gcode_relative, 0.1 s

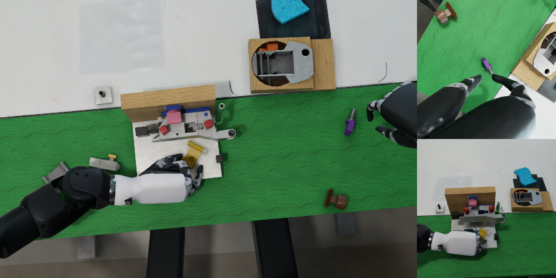R 458 -293 141, 2 26 -97, 80 58 17, 16, tips 7 99 171, 8 135 185, -6 94 121, -25 98 124, -43 98 120. L 414 57 35, 68 -42 -60, -52 -86 2, 38, tips 5 113 164, 5 174 168, 14 113 108, 34 116 106, 51 119 104. Camera 306 23 1218, 13 -1 -99, -5 -100 0

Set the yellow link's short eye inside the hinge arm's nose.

T1 G91 G1 X0.0 Y0.0 Z0.0 A0.0 B0.0 C0.0 S21.0
T2 G91 G1 X0.0 Y0.0 Z0.0 A0.0 B0.0 C0.0 S0.0
